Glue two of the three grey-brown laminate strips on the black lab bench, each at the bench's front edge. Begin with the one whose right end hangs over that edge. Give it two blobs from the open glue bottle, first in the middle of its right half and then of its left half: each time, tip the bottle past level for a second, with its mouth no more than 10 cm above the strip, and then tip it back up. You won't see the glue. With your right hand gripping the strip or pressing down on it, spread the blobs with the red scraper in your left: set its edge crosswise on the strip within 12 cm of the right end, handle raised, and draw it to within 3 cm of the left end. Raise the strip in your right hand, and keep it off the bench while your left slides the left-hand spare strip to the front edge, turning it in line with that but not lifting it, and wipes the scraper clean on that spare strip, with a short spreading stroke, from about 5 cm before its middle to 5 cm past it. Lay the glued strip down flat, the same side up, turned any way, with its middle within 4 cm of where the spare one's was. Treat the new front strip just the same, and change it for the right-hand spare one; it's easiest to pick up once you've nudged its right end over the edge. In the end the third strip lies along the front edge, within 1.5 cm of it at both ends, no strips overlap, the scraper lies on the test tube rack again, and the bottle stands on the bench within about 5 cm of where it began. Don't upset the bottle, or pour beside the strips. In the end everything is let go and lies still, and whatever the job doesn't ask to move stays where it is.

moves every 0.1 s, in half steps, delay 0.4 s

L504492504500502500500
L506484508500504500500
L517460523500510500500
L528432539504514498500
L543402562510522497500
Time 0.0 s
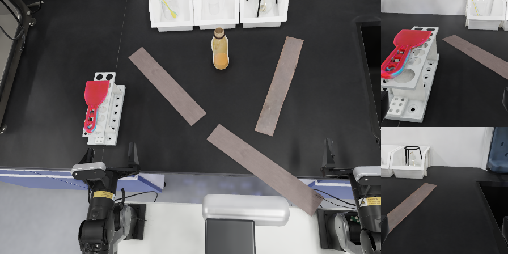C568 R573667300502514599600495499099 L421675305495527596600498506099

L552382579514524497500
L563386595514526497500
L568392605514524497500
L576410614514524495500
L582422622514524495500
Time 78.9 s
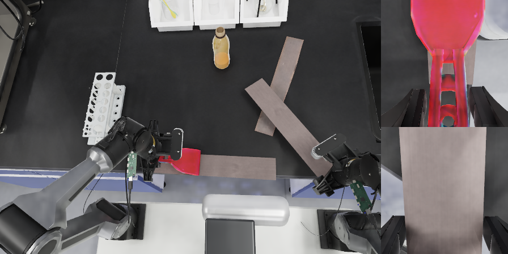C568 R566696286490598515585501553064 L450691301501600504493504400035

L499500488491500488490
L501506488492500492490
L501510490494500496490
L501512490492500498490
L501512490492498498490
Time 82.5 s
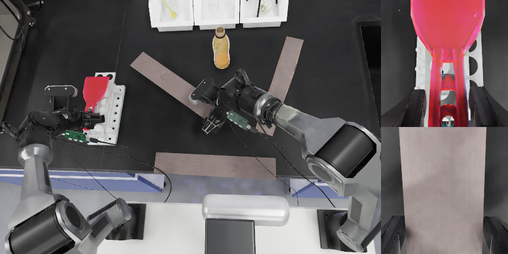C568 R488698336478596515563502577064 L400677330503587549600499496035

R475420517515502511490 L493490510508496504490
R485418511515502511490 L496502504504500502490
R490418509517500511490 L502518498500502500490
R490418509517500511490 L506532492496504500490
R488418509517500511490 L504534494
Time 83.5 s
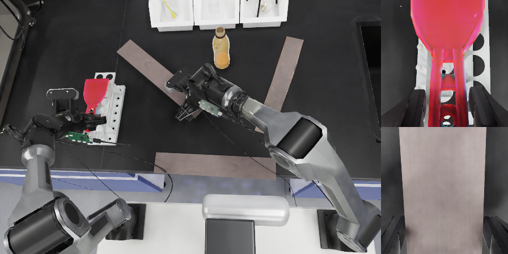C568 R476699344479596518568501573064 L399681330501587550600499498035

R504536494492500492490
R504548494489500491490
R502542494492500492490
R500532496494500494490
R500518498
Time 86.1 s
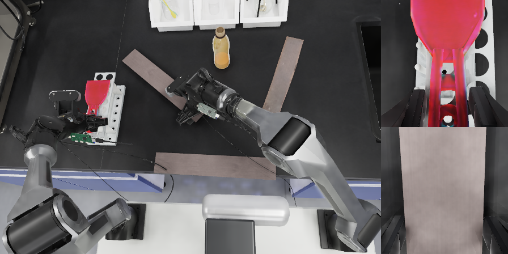C568 R476707343484598514568501573064 L399683330501586550600500498035

hold
hold
hold
hold
hold
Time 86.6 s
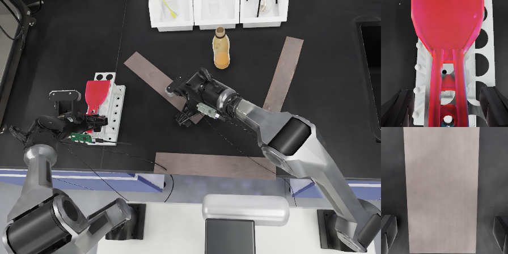C568 R476707343484598514568501573084 L399683330501586550600500498055

R500492498 L500492500
R500484498 L500484500
R514462497 L509466512502502502500
R530442498500498500500 L517448523506504506500
R562428493500496500500 L539438550517508511508
R596428491498494500500 L556438573527510517508
R627440483498492498500 L577446596537512518509
R641450477498490498500 L586450612545512516506
R644464460498490500500 L596460617547514512508
R640474451500490502500 L604466617546516506506
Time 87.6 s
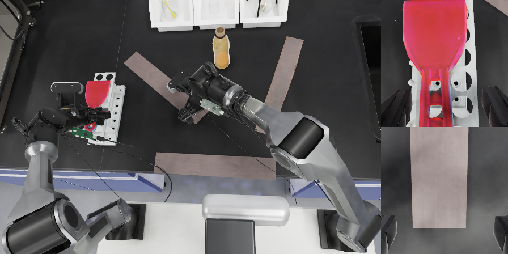C568 R481697342483597515567501574084 L404678335501585553600502494061

R635490437500492502500 L616470608548518502509
R631500429500492502500 L623470600548520498506
R624516417500492500500 L633472587548522494508
R617528408498492500500 L638472577548524490506
R607544400498494500500 L645474561547528486509
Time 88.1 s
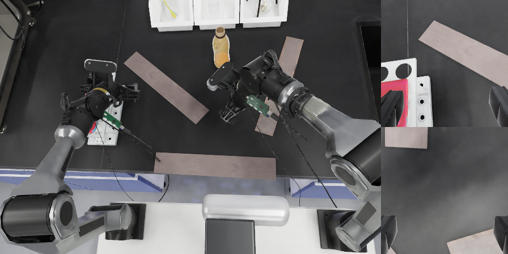C568 R513683332481597514563501578084 L428675357505569572598511483076

R601554395496494500500 L653476550547530482506
R585560399 L656478532545532478508
R571562404496496500500 L659478520543534474506
R549556431494498500500 L649474508539532474506
R530548452492498498500 L636470501537532472500
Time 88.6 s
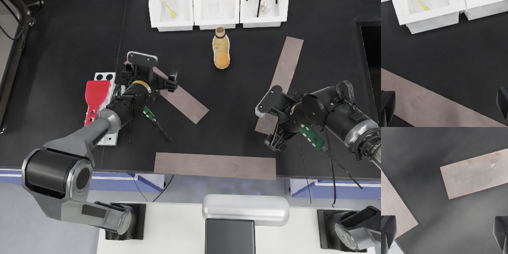C568 R536683313479596516559499580084 L453681368519555581595509471088

R513534477490500499500 L604458501533524476500
R505528490490500499500 L576448502529520480500
R502526496488502499500 L546436506525512485500
R500526498488502499500 L528430509523508487500
R500526498488502499500 L522428509523506489500
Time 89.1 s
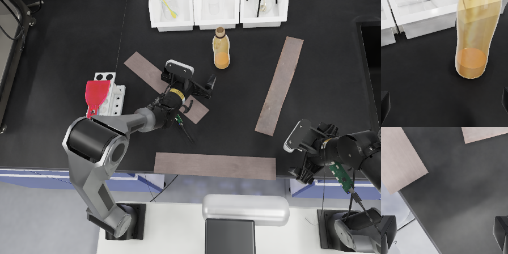C568 R549690297478596519557497582084 L482692368542540582589502454097

R500526498486502499500 L519428511521506489500
R500524496488502499500 L519430511521506489500
R500518496490500499500 L517430511521506489500
R500512498494500498500 L513438509520506491500
R500506498 L508454506514504493500
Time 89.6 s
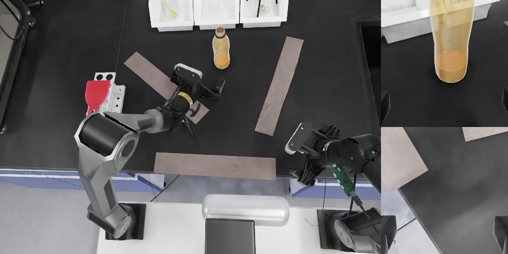C568 R549690297478595520557496582084 L486693368545537581587501451097

L504472504508502496500
L500488502
hold
hold
hold
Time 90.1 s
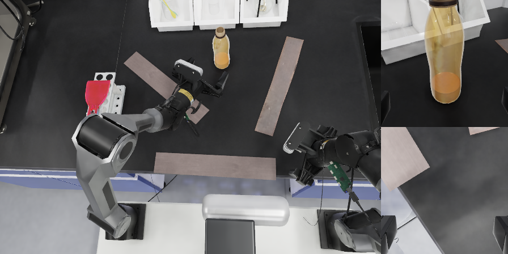C568 R549693297478596515557500582084 L489685369549528582586501449097

hold
L503504510
L509508518
L522518539
L533534556
L537538562496500502493
L537536560494500504493
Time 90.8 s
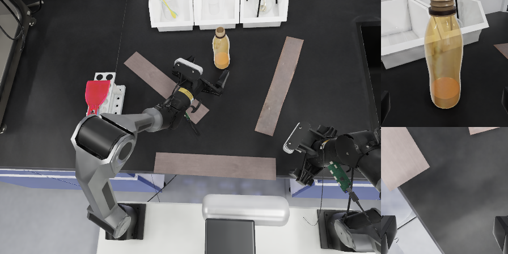C568 R549693297478596515557500582084 L490683370550526583586501448097

L533526554494500504489
L533520550494500502492
L524514537
L517512525
L511510511
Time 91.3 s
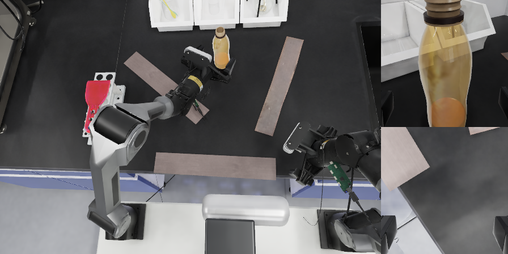C568 R549693297478596515557500582084 L497687383550525583586501448087

L506508504
L504506498498500502460
L502504498498500502460
L504504498498500502460
L502504498498500502460
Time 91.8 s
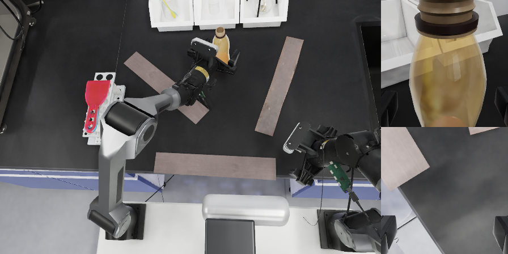C568 R549693297478596515557500582084 L500688389549526583586501449084

L500502498500500502460
L498502498500500502460
L498494498
L498486498
L505468486500502502490
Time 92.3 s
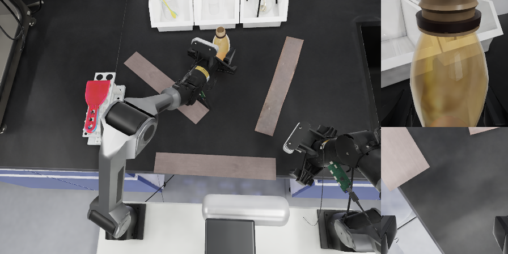C568 R549693297478596515557500582084 L500688389549526583586501449050

L511450473500506502490
L529446436504514506490
L547444405508522508490
L559460369511532511490
L562474349513538513490
L556482337515542513490
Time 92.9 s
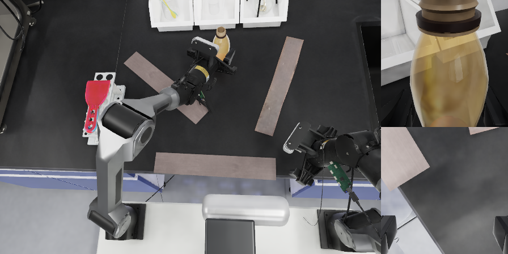C568 R549693297478597515557500582084 L500686386550530582585502448050

L548484335515544511490
L535488334515544511490
L527492330514544509490
L513498329514544509490
L503504328512544507490
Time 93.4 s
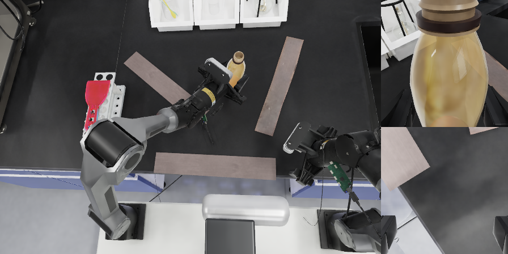C568 R549693297478597515557500582084 L510682358564533570571512430050

L494508342510540507490
L491510356508536506490
L491510396506528504490
L492510430504520502490
L498508462502510500490
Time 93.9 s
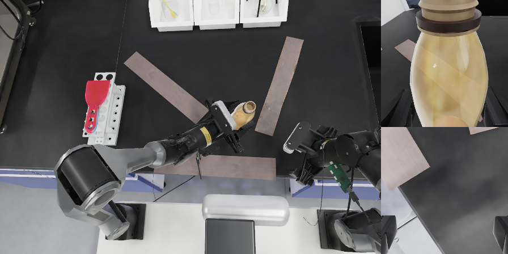C568 R549693297478597515557500582084 L513681323579534550545523414050

L501510480
L502510492
L500510498
L500510498
L500510498
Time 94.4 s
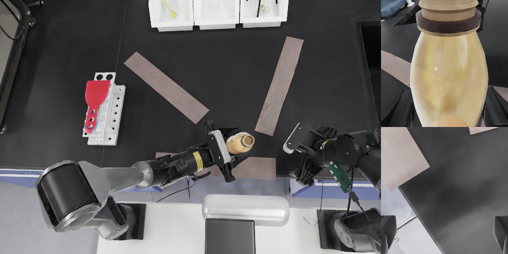C568 R549693297478597515557500582084 L511680306586534538529528409050

L500512498
L500512500
L500510500
L500506500
hold
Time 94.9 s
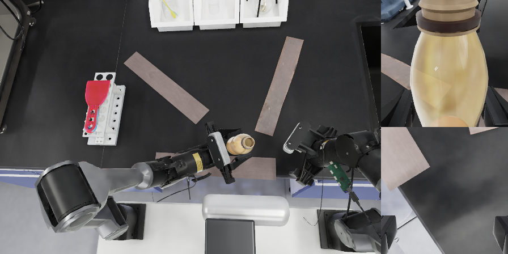C568 R549693297478597515557500582084 L511680305586533538530528409050

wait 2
L498502504506502504490
L496504508512502507490
L489508521529504519490
L485510529543506526490
L478518539556510537490
L474522543564510545490
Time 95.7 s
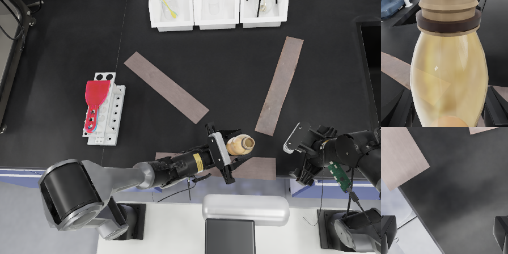C568 R549693297478597515557500582084 L511682305586534538529529409050

L474526541567514549490
L476526537569518551490
L482524533567522551490
L488522531567524551490
L498514530567524549490
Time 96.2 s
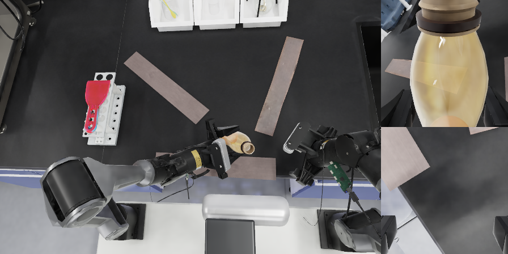C568 R549693297478597515557500582084 L508684310582538543513561422050

L506506530568526545490
L515502527568528543490
L521498523568530541490
L525496517562530537490
L527494511558528531490
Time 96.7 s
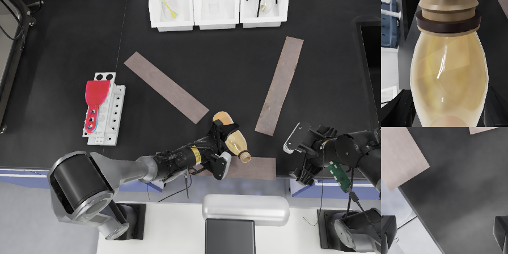C568 R549693297478597515557500582084 L506689315576543549472589464050

L524494505543522522490
L518494503531516514490
L512490503516508507490
L508488504508504502490
L506488504
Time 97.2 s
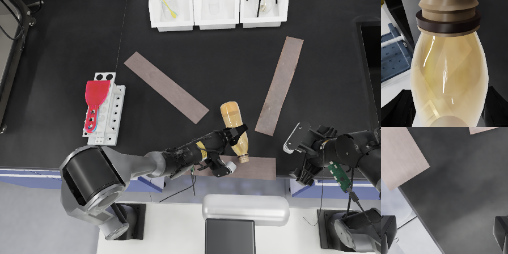C568 R549693297478597515557500582084 L510691318576542550447584509050

L506490504
L506490504
L506490504
L504492502
L502496502
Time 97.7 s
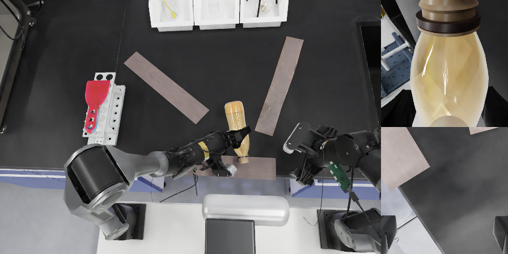C568 R549693297478597515557500582084 L510691318576542550444581516050

hold
hold
L496498500494498496490
L492496498490494495490
L484496497471484483490
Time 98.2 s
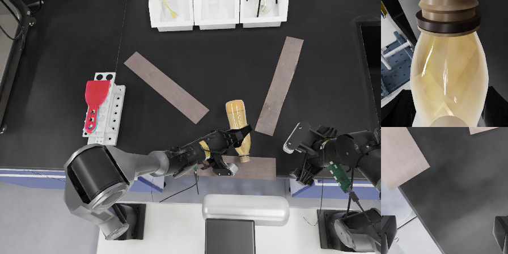C568 R549693297478597515557500582084 L511690319576541550445582517050

L476496497457476474490
L470498494440468465490
L465500490430464460490
L471500483426464456490
L479498479424466454490
L491492474423470450490
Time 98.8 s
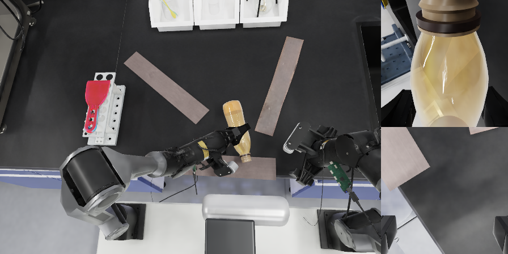C568 R549693297478597515557500582084 L510689318576541550453588499050

L499486474425472448490
L509482472423474448490
L516474467425476446490
L516472465425480448490
L512474463427484450490
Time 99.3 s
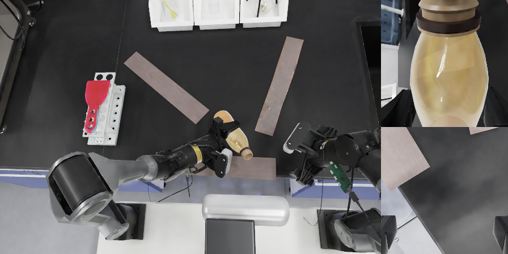C568 R549693297478597515557500582084 L507687315577542548487584447050

L481474479442486457490
L454472496454488466490
L411474519473486479490
L384478532483484489490
L367492523490484497490
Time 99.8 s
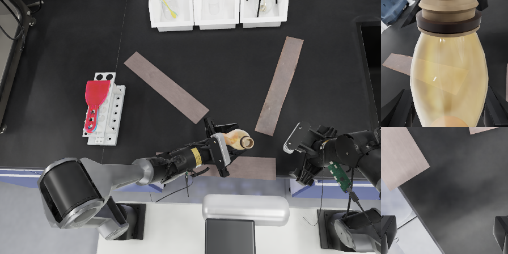C568 R549693297478597515557500582084 L508682309584536541526540412050

L364504511490484503490
L371522491488484509490
L379536478487484513490
L395546479495486522490
L409550485506490532490
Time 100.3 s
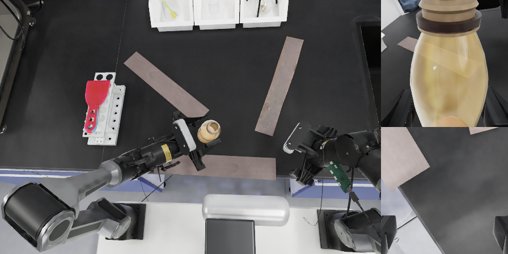C568 R549693297478597515557500582084 L485676315581533548541528413050

L428548500522498545490
L440546511535506554490
L449548517543514562490
L451552517544518568490
L457556514542522570490
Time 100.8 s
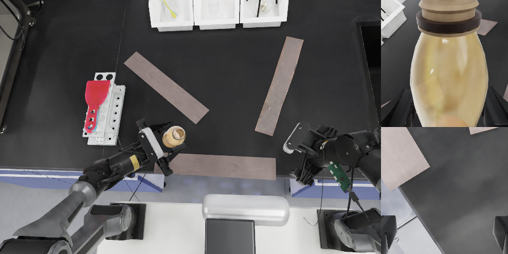C568 R549693297478597515557500582084 L464680313571543556540541418050

L461558514538522570490
L471554518538522568490
L479554521537522566490
L495546520541526564490
L503538520543530560490
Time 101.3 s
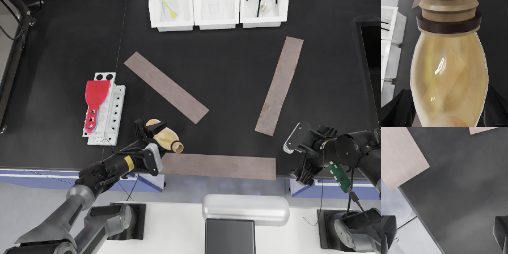C568 R549693297478597515557500582084 L458684316561548562501578438050

L511530515541530554490
L517524511538530546490
L514518505528522531490
L510516503517516521490
L504520498503506510490
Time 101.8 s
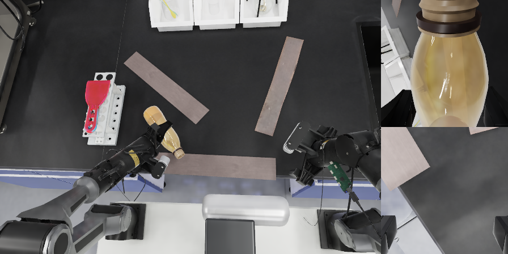C568 R549693297478597515557500582084 L458688321553550568448583479050

L500522496496500504490
L498520496492498500490
L496520496492496498490
L496522496490496499490
L498522496490496499490
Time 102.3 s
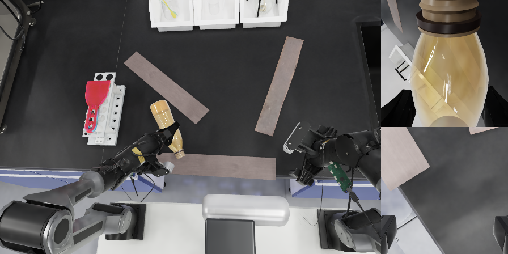C568 R549693297478597515557500582084 L460688322555547569435576501050

L496518496492498498490
L498512496
L498506496
L500504496
hold
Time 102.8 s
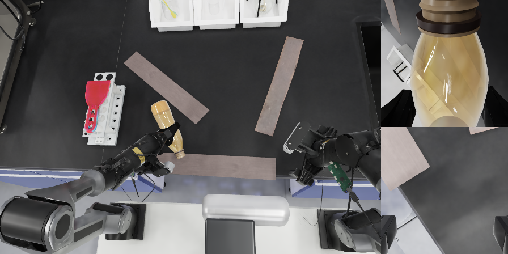C568 R549693297478597515557500582084 L460690322554548568434576499050

hold
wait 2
L496500498496496496490
L492502498490492493490
L484506495475480481490
L476508491464470472490
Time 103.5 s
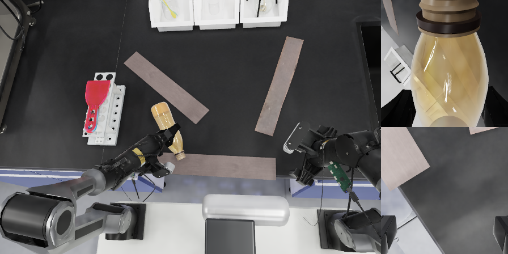C568 R549693297478597515557500582084 L460691321555549568435576497050

L471504485452462458490
L471502479445456451490
L481494475443458443490
L489488475443460439490
L501480478444462433490
